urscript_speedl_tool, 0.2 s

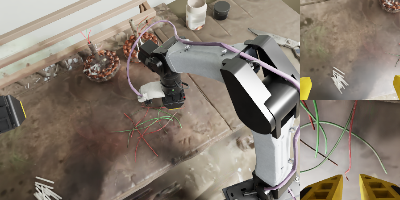R 6 672 348, 3 100 1, -13 0 99, 19. L -362 397 178, -13 88 45, 95 -1 31, 94. Camera 714, -9 88 47, 99 10 0

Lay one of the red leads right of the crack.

speedl(in_tool([-0.003, -0.003, -0.001, 0.01, -0.02, 0.00]), a=5) # right
rq_move(206) # right
speedl(in_tool([0.000, 0.000, 0.000, 0.00, 0.00, 0.00]), a=5) # left
rq_move(0) # left
